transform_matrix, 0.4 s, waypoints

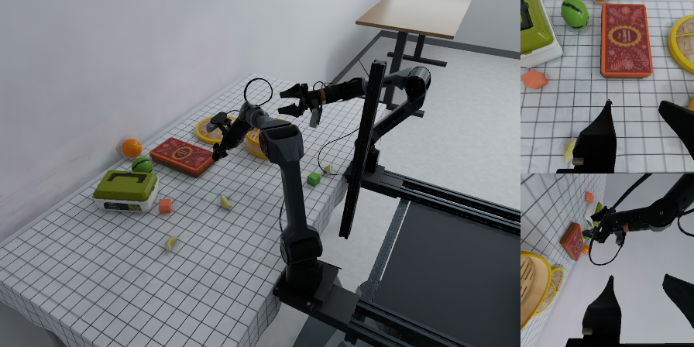R 279 -158 260, 76 65 -5, -19 30 93, 73. L 424 18 116, 56 -1 -83, -2 -100 0, 74. Camera -213 932 875, 37 -70 -61, -88 -47 1
right matrix: -0.618 -0.192 0.762 0.279 0.701 0.302 0.645 -0.158 -0.354 0.934 -0.052 0.260; gripper: 0.073
left matrix: 0.830 -0.020 0.558 0.424 -0.019 -1.000 -0.007 0.018 0.558 -0.004 -0.830 0.116; gripper: 0.074

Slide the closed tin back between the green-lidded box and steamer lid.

done
